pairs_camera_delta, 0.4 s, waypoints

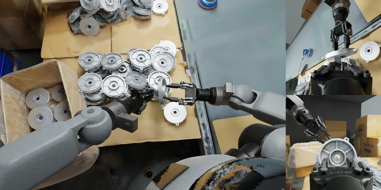R 92 -13 810, -99 -9 5, 10 -92 39, 49. L 36 -9 766, 58 -32 75, -3 91 41, 18. Camera 983, 0 -38 -92

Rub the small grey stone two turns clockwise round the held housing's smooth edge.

R: position x=+0 y=+0 z=+1 rotation rx=+0.0 ry=+0.1 rz=+0.0 grip=-44 | L: position x=+10 y=+45 z=+21 rotation rx=-0.4 ry=+0.2 rz=+0.3 grip=-18
